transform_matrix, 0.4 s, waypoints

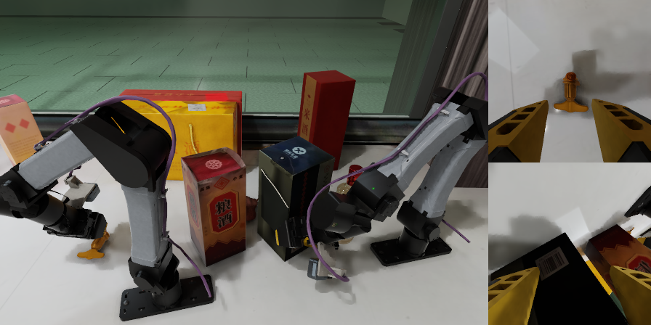R 39 3 66, 47 52 -72, -20 85 49, 90. L 176 492 82, 49 -18 -85, -35 -94 0, 57. Camera -433 238 619, 82 -19 -54, -22 -97 0
right matrix: -0.863 -0.196 0.465 0.039 0.087 0.850 0.520 0.003 -0.497 0.489 -0.716 0.066; gripper: 0.090
left matrix: 0.801 -0.349 0.486 0.176 -0.296 -0.937 -0.185 0.492 0.520 0.004 -0.854 0.082; gripper: 0.057

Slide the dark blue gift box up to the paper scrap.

right matrix: -0.840 -0.194 0.507 0.046 0.132 0.833 0.537 0.011 -0.527 0.518 -0.674 0.079
left matrix: 0.800 -0.350 0.487 0.176 -0.299 -0.937 -0.182 0.493 0.520 0.000 -0.854 0.083; gripper: 0.056
